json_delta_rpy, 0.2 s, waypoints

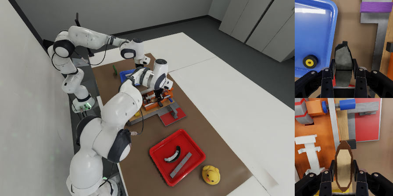R 562 -46 198, 0 -2 -100, -7 -100 2, 37. L 550 264 184, 2 0 -100, 3 -100 0, 38. Camera 245 -528 951, 26 55 -79, 90 -43 0

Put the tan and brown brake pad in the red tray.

{"right": {"position": {"x": -3.5, "y": -39.3, "z": -5.6}, "rotation": {"roll": 1.3, "pitch": 0.5, "yaw": -3.8}, "grip": 0.00}, "left": {"position": {"x": -2.8, "y": -33.8, "z": 18.8}, "rotation": {"roll": 0.5, "pitch": 0.9, "yaw": 0.1}, "grip": 0.00}}
